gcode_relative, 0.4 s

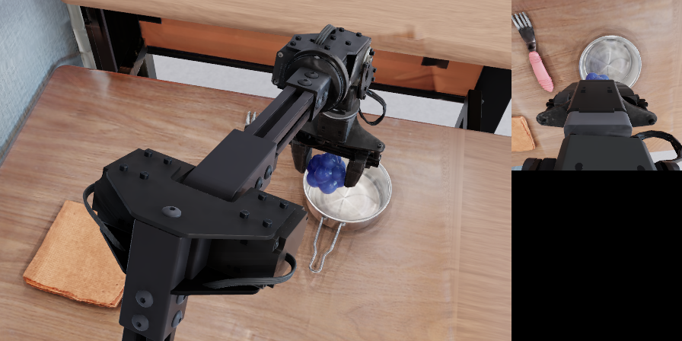R 404 -81 76, -1 0 -100, -15 -99 1, 46. Camera -2 -98 628, 56 13 -82, 23 -97 0

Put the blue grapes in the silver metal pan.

G91 G1 X4.2 Y-13.8 Z-4.1 A0.0 B0.0 C-0.1 S0.0
